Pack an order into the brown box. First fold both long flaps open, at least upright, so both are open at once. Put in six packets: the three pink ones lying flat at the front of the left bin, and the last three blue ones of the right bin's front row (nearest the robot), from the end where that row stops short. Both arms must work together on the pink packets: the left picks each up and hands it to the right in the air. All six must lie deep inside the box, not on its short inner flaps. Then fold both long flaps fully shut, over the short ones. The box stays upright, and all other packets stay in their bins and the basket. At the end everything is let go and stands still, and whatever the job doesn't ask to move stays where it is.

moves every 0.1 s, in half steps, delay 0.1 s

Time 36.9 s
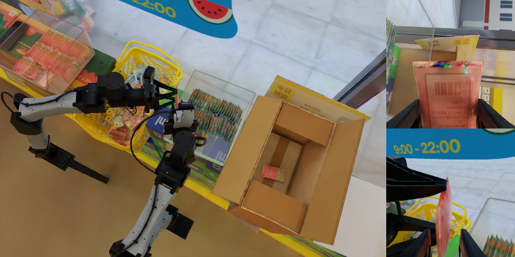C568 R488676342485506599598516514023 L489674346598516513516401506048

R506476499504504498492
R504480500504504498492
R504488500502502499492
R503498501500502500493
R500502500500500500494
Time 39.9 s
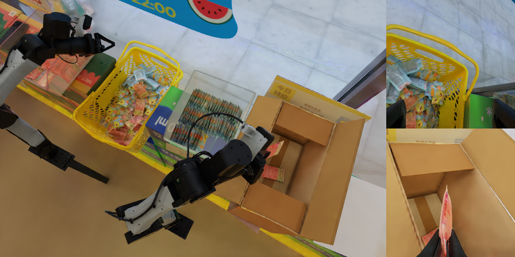C568 R555659289582547531551461424006 L416691412563561548577445468074

R617566477459474513500 L338474529532516537500
R592582509468466520500 L335468510531518536500
R570588528476464522500 L336468500528520535500
R542590532478472526500 L339468485528522535500
R531592524479480528500 L316484489526512543500
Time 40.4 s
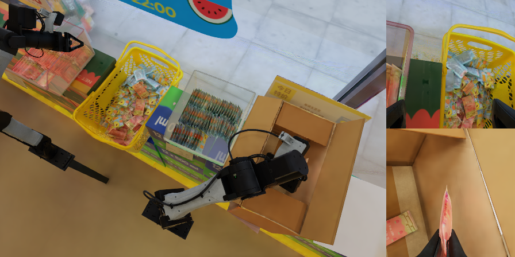C568 R575677287570567526567453442006 L380693416549572549586469459074

R517600511473488530500 L335482465522518540500
R509606500465494533500 L349478441520526537500
R500606496467500532500 L366494434513530536500
R498608492470506532500 L380514434505532538500
R497600495481508528500 L423562460485530540495
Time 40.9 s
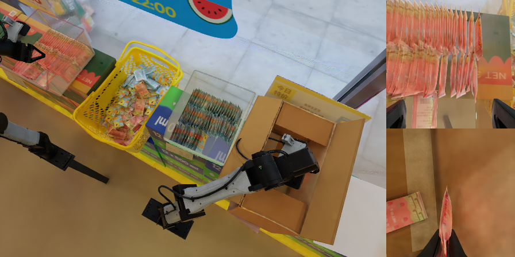C568 R577696287553583514578458453006 L345697405532584544588491454074

R500590500490508524500 L455604484466524541495
R501560506497506515500 L475628500454514541493
R499532507500506509500 L482634510451508540495
R498516508503504505500 L484608509461502533500
R498516508503504505500 L484578509471498527500
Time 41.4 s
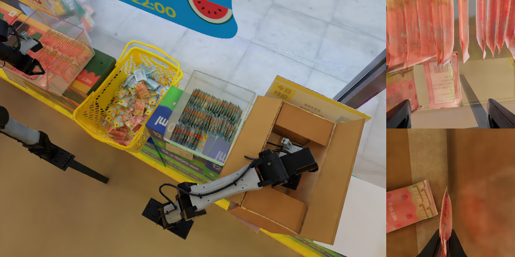C568 R577705286547588508580462454006 L340720403514598514583496444065

R498516508503504505500 L488540507487496518500
R498516508503504505500 L493518504495494512500
R499514507 L495504503498494505500
R500510504 L497502504
R500508504 L500502504
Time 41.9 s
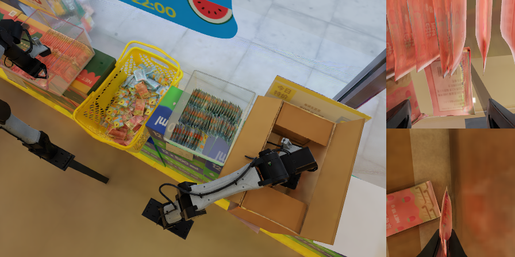C568 R577706287545589508580463453006 L339725403507599508583499444065

R500506504 L500502504
R501504502
hold
hold
hold
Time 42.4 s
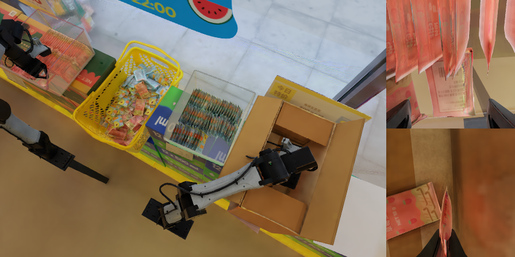C568 R577707287545589508580464452006 L339726403506600507584499446065

hold
hold
hold
R500498500500500500529 L504516503497494504500
R500498500500500500529 L506532503494486506500
R500498500500500500516 L507544501489484506495
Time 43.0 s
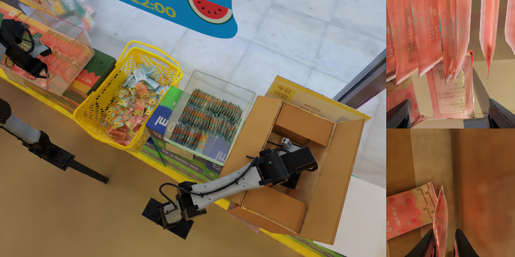C568 R577707287545589508580464452033 L340726405505599509585500447065

R499496498 L502550492487482505495
R498468496501496493500 L498544492490488503500
R498442492500494487500 L497536490493492504500
R501404502513492474500 L497526490495496503500
R506382511525488466500 L497518490
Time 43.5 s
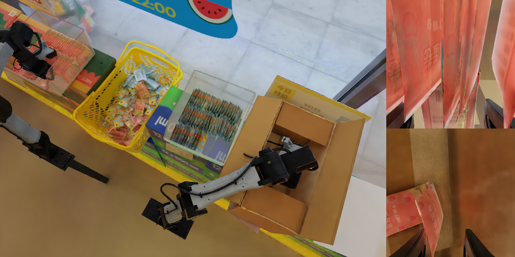C568 R578698288551585512578459453033 L340733404502600504588500453061

R497374511536492462500 L498512492496498500495
R488368507542496459500 L498512492496498500495
R465364494538500461500 L498510492496498500492
R440362482534504463500 L499508494498500501492
R415370478533516468500 L498504496498500501492
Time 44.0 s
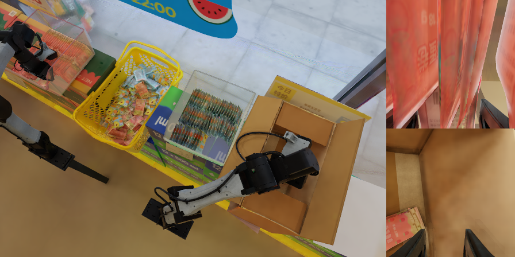C568 R576675288571564528567451444033 L340734404502600503589499454049

R397384479535526472500 L498502496500500500492
R391402484533536477500 L498488492500500500492
R392416486532542480500 L496476489500500500495
R418448497528528489500 L497454490507500496506
R446474505525514496500 L497430495514500492500
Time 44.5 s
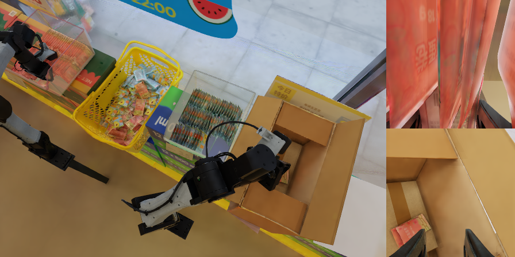C568 R557658288583548528551454427033 L340734403502600502589499454048

R449492528527496499505 L500404504531500485500
R439496551529484498505 L503386514546500480500
R420490566535474497505 L507360508555502468500
R409482570538468495500 L511344496558506459500
R402488571540464499500 L525326491564510449500
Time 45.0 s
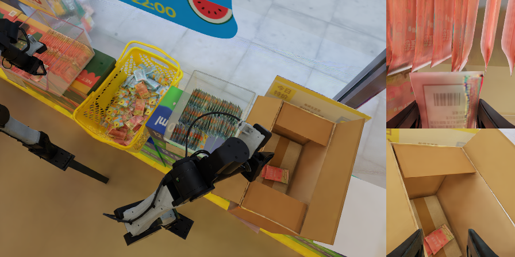C568 R544656300580538547559467427038 L339713404516595527590498456048

R403496573539460504500 L534316486566512446500
R404506571537456509505 L573330508558512443500
R405512568535452510505 L609350529550512441500
R405518559534448513500 L643396554529506445500
R403522553532446517500 L662436560508500448500
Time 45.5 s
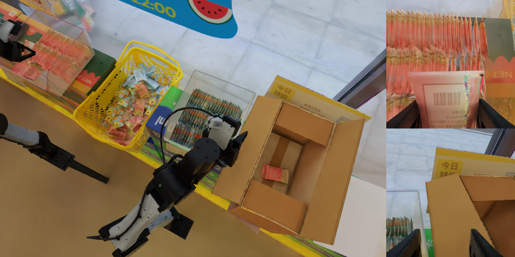C568 R530658312563527573577482439042 L352688410541573554586489450048

R404526545528442519500 L670464553492494452500
R403530544527438520500 L668478545482488455500
R404534537525436521500 L664474525481486456500
R404536532523436522500 L662468512483484457500
R406536524521436523500 L660464497483484457500
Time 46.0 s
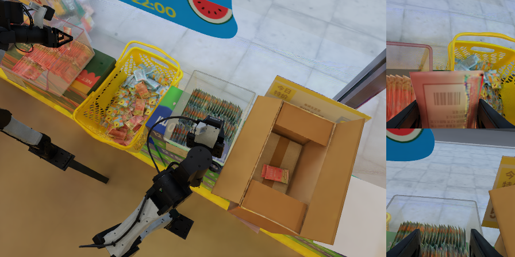C568 R514664321531516594595498469042 L391686419561562549578464449048

R407536521520436523500 L661466490482484458500
R406536519520438523500 L656468472477486458500
R402538517517440523500 L652468461475488459500
R405534513511456519500 L646464441473490458500
R408528511504468516500 L643460431473492458500
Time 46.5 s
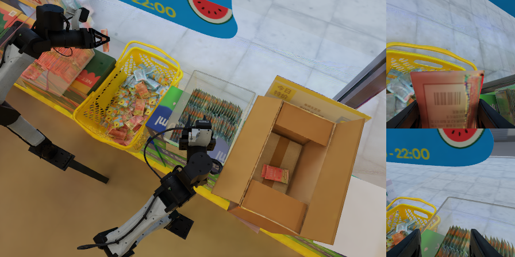C568 R500672327494505600599511505042 L428684410575552542566439456048

R429516504503484510500 L640460423470494457500
R453510501503496505500 L640460422470494457500
R479506500 L629464411466496459500
R495504498499506503500 L620466398463496461500
R503502496 L605462384459498463500
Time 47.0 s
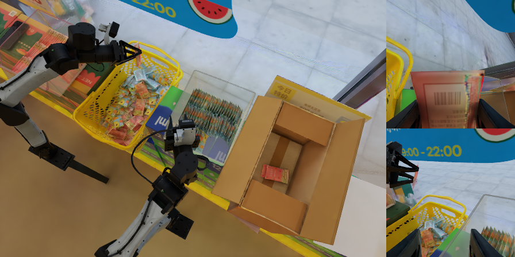C568 R489673328485503599598513514042 L459682389587539530547418469048

R503504496 L596460375458500464500
R501502497 L590458369458502464500
R499504498 L588460368458504464500
R498502496 L580464379459502467500
R498504496 L573468392461502471500
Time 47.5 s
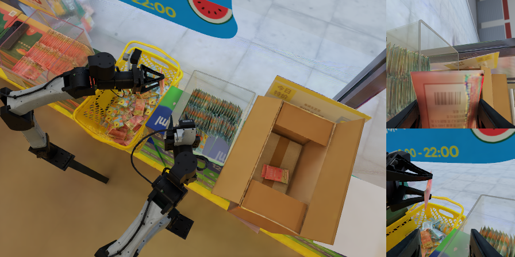C568 R489673328487503599598513513042 L480679358596525515527404490048

R499504498 L558468423469500476500
R500504500 L544466442475498479500
L522466474485496485500
L508464493492496489500
L501462506497496490500
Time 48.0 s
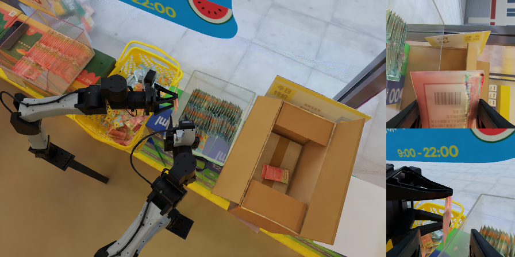C568 R489673327487503599598514512042 L489679345597520511520402505048

L501464506500496491500
L501468506500498491500
L501470506502498492500
L500476504502498495500
L500482504
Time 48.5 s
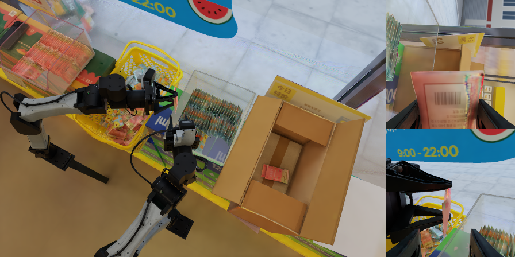C568 R489673327487503599598514512042 L489675345598516512516401506048

L501494502
hold
L501506502
L500504500
hold
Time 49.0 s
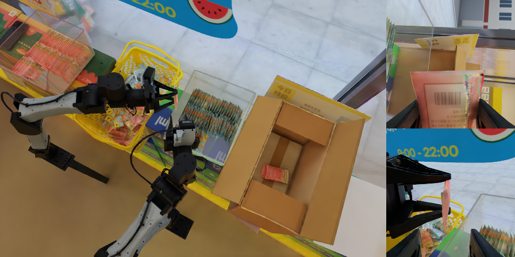C568 R489673327487503599598514512042 L489674346598516512515401506048

hold
R497496520
R494492540
R498492556502502499495
R506484561504506498495
R506478553505508497492
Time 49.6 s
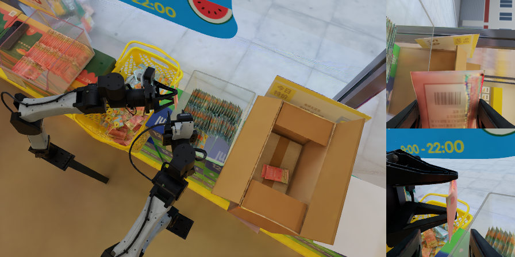C568 R486676335483506598597516516039 L489675346598516512516401506048

R506472545507508496492
R509466525509508495492
R507462510509508495492
R506458499511506494492
R504460498511504494492
